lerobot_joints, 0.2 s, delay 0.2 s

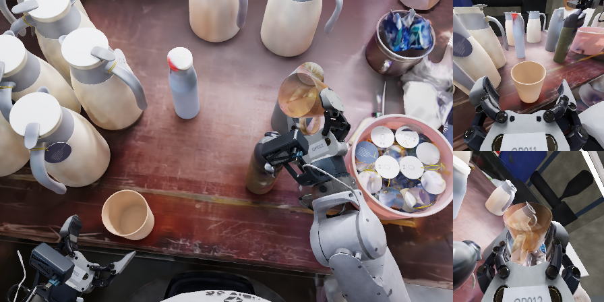R joints -84 -60 64 -134 -110 -5 38, 473 -99 279, 94 33 10, 16 -68 72, 72. L joints 111 2 -20 -135 31 38 68, 223 242 136, 91 -41 -3, -41 -91 0, 126. Camera 142 26 874, 34 1 -94, 12 -99 3
{"right_j1.pos": -84.0, "right_j2.pos": -59.7, "right_j3.pos": 64.1, "right_j4.pos": -134.4, "right_j5.pos": -109.5, "right_j6.pos": -5.0, "right_j7.pos": 38.4, "right_grip.pos": 57, "left_j1.pos": 111.1, "left_j2.pos": 1.6, "left_j3.pos": -20.5, "left_j4.pos": -135.1, "left_j5.pos": 31.1, "left_j6.pos": 37.7, "left_j7.pos": 67.8, "left_grip.pos": 100}

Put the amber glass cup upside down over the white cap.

{"right_j1.pos": -66.2, "right_j2.pos": -66.9, "right_j3.pos": 51.2, "right_j4.pos": -127.7, "right_j5.pos": -117.9, "right_j6.pos": -12.8, "right_j7.pos": 48.5, "right_grip.pos": 25, "left_j1.pos": 111.1, "left_j2.pos": 1.6, "left_j3.pos": -20.5, "left_j4.pos": -135.1, "left_j5.pos": 31.1, "left_j6.pos": 37.7, "left_j7.pos": 67.8, "left_grip.pos": 100}
